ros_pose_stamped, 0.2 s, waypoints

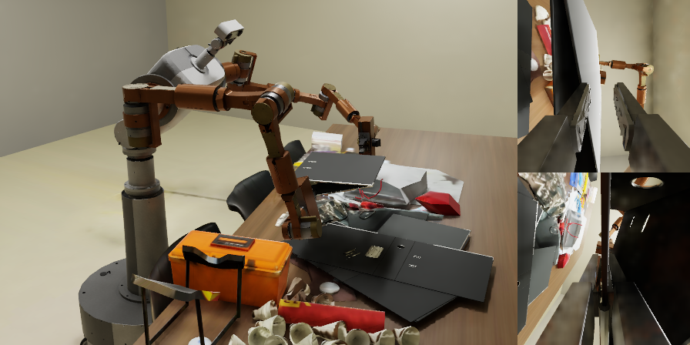R 719 -187 267, 4 100 -1, -31 2 95, 2. L 824 92 339, -4 -100 0, -11 1 99, 16. Base. Camera 1024 -1719 902, -28 90 -34, 95 30 0
right_pose: {position: {x: 0.7192, y: -0.1867, z: 0.2672}, orientation: {x: -0.098, y: 0.703, z: 0.694, w: 0.121}}
right_gripper: {position: 0.0020}
left_pose: {position: {x: 0.8244, y: 0.0919, z: 0.3391}, orientation: {x: 0.704, y: -0.054, z: 0.026, w: 0.707}}
left_gripper: {position: 0.0165}
base: {forward: 0.0000, left: 0.0000, turn_left: 0.000}

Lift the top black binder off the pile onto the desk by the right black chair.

right_pose: {position: {x: 0.7193, y: -0.1868, z: 0.2681}, orientation: {x: -0.095, y: 0.702, z: 0.695, w: 0.119}}
right_gripper: {position: 0.0000}
left_pose: {position: {x: 0.8189, y: 0.1028, z: 0.3371}, orientation: {x: 0.705, y: -0.057, z: 0.027, w: 0.707}}
left_gripper: {position: 0.0226}
